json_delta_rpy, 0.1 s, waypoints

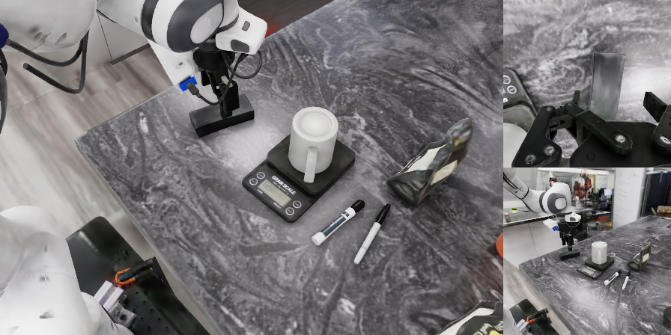R 449 175 63, 0 3 -100, 29 96 3, 87. Camera 45 -351 779, 39 42 -82, 72 -69 0

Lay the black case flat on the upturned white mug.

{"arm": {"position": {"x": 5.9, "y": -5.1, "z": -16.0}, "rotation": {"roll": -2.0, "pitch": 0.3, "yaw": -2.0}}}
